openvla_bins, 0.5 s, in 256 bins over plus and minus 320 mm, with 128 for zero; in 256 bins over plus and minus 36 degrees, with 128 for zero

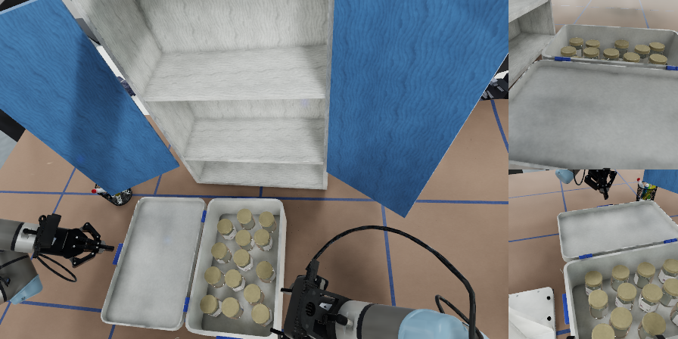R 51 278 594, -54 24 81, 31 -84 45, 72. L -422 230 879, 87 26 42, 1 85 -53, 0. Camera 923, -18 -52 -84

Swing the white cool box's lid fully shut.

128 128 128 128 128 128 209 124 129 130 129 131 132 1
